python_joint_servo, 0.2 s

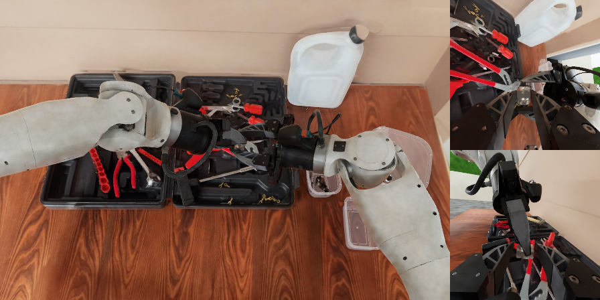R joints -57 -51 50 -78 33 -1 57, 477 -37 128, 18 95 -26, 98 -16 8, 41. L joints 5 -48 16 -92 -149 23 10, 474 -29 131, 25 -76 -60, -11 -63 77, 22. Camera 109 -48 788, 47 6 -88, 12 -99 0
right.servo_j([-0.989, -0.885, 0.881, -1.364, 0.582, -0.017, 0.998])
right.gripper.move(0.041)
left.servo_j([0.086, -0.836, 0.283, -1.607, -2.595, 0.404, 0.174])
left.gripper.move(0.022)

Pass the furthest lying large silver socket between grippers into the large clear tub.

right.gripper.move(0.000)
left.gripper.move(0.000)
